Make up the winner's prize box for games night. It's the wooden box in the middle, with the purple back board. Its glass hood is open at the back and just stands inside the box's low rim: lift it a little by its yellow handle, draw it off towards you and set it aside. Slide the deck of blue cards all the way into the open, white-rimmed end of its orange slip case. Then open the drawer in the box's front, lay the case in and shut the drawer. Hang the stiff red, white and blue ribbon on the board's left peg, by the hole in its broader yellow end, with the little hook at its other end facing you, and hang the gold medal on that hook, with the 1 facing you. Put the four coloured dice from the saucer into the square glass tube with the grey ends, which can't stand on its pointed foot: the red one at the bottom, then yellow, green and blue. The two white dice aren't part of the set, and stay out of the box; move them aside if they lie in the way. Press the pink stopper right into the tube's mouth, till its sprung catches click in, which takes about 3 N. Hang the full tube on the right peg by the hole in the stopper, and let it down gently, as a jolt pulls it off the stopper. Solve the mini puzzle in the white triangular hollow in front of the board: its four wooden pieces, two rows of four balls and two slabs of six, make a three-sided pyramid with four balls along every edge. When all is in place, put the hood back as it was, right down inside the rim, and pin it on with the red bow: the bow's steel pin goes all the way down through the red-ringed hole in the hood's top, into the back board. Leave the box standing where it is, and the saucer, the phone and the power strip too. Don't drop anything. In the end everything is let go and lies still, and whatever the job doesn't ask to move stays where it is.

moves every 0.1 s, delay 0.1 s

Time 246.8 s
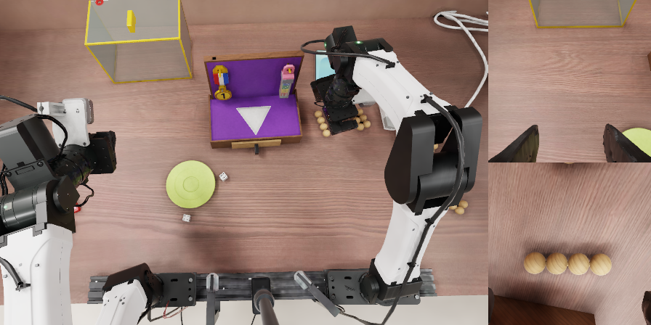C573 R555684340499600501529502404095 L432641311497571570600500504043

R504513499497500500500
R504513499497500500500
R503513499497499499500
R502510499
R502504500
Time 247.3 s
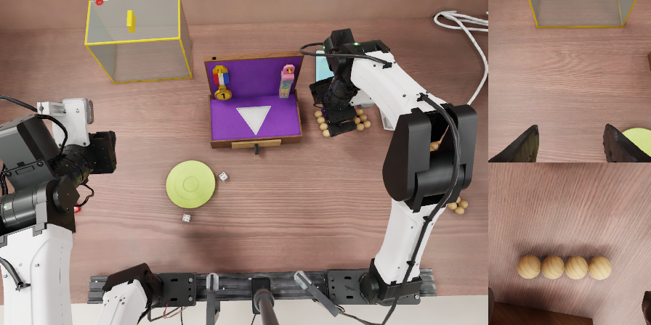C573 R555687339499600498530499405095 L432641311497571570600500504043

hold
hold
hold
R502503501
R503506502
R504511501
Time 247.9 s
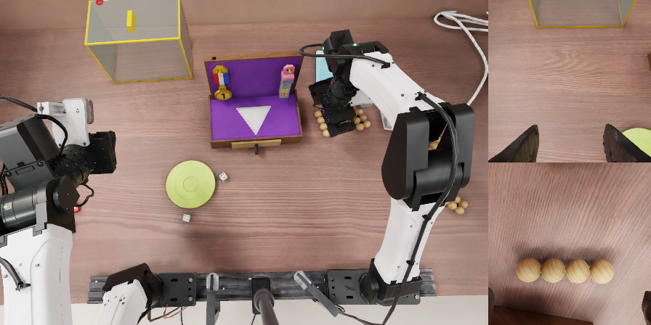C573 R555687340499600500531500405095 L432641311497571570600500504043

R505514500
R505515499
R505512499
R504511499
R504510499
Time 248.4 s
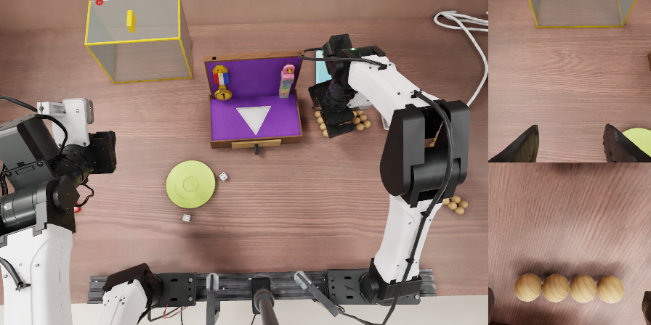C573 R556692341499600500531500405095 L432641311497571570600500504043

R503511498
R503510497
R503507497
R503504498
R503503499
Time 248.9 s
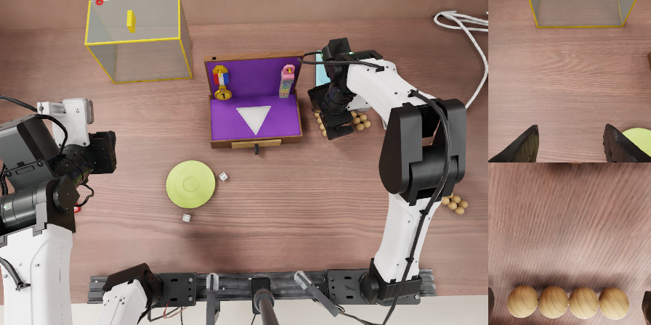C573 R556695340499600499531500405095 L432641311497571570600500504043

R503502499
R502502499
R502501499
hold
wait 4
R500500500501500500476
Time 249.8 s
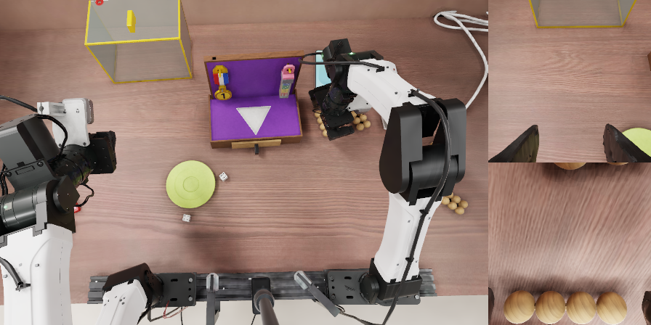C573 R557695340500600499530499405095 L432641311497571570600500504043

R500501500501500500476
R500499500501500500488
R499499500500500500493
R499499500500500500493
R500499501501500500493
R499481507504500501490
R498464512508501502490
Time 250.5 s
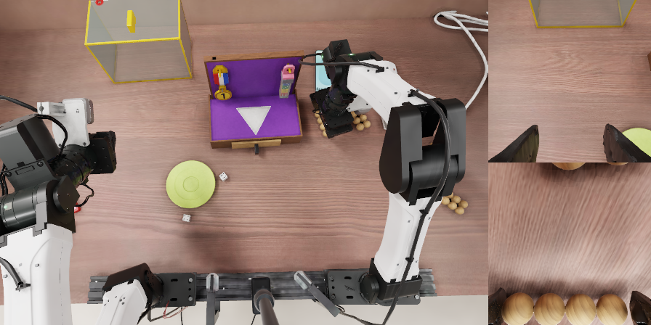C573 R557695340500600499530499405079 L432641311497571570600500504043

R493455503508497500490
R488447494508493498490
R478441483517482492490
R469443472523472488490
R461450471527465484490
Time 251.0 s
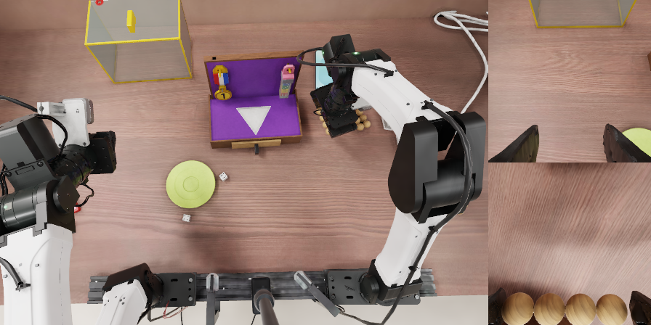C573 R552682334505599512543509410079 L432641311497571570600500504043

R462456475528464482490
R460470485528464479490
R458481492527464478490
R458486497526465477490
R462486497525467477490
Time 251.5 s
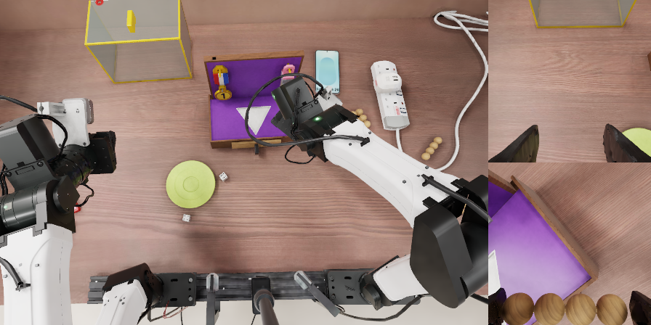C573 R531674328507585553584524450079 L432641311497571570600500504043

R463493500523468476490
R463501501521469475490
R455496517521470477490
R447495530521471477490
R464500533514480482490
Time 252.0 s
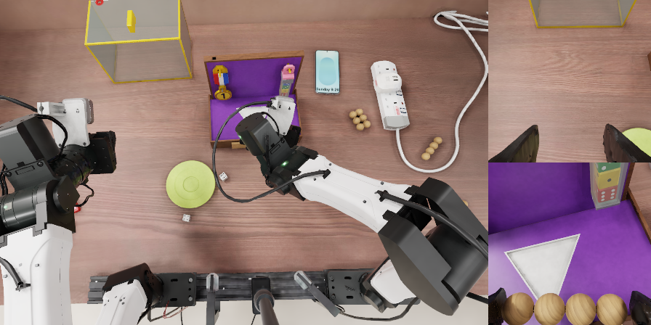C573 R513675334497561579599512494079 L432641311497571570600500504043

R480502531508487487490
R494510524503493492490
R498517521500496495490
R497512514499497498490
R492501510
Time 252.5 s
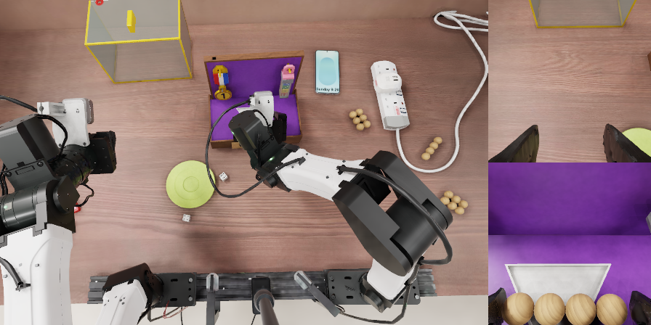C573 R511682341498559581600498504079 L432641311497571570600500504043

R489492508502497503490
R489492507502498503490
R489493507501498503490
R490493506501498503490
R492494505
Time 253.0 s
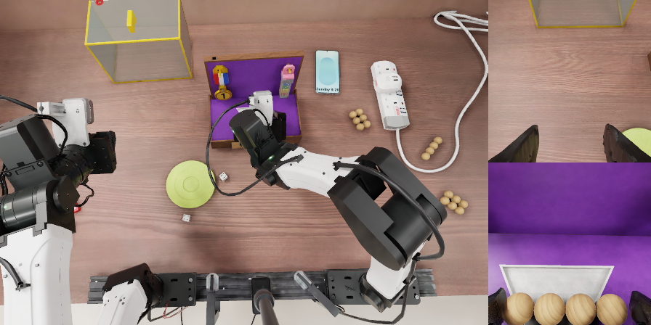C573 R510682343496558581600498506079 L432641311497571570600500504043

R495496503
R497497502
R498498501
hold
hold
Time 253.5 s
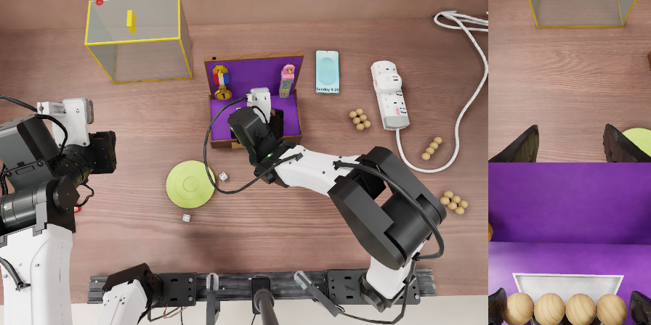C573 R509681343494558581600500507079 L432641311497571570600500504043

R501501504500501499490
R501503508501501498490
R502503507
R503504506
R502501507
R501500508
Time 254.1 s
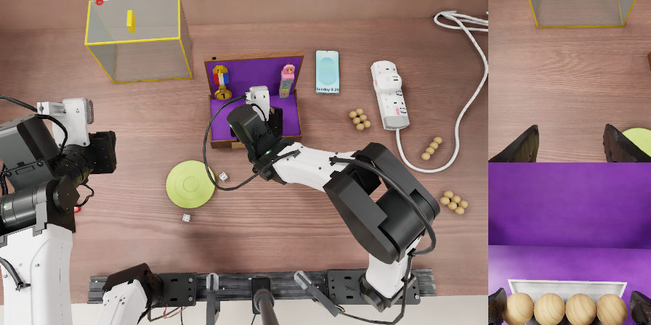C573 R509683346495558581600498507079 L432641311497571570600500504043

R501503507
R500505506
R500505504
R500502502
R500500501
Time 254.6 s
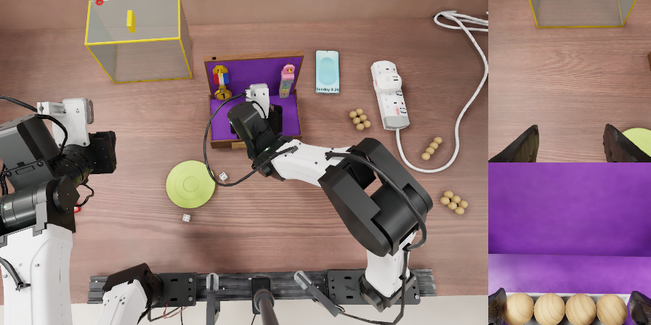C573 R509684348496557582600498506079 L432641311497571570600500504043

hold
hold
R500500501501500499519
R500501501500500499519
R501501500500500499512
hold
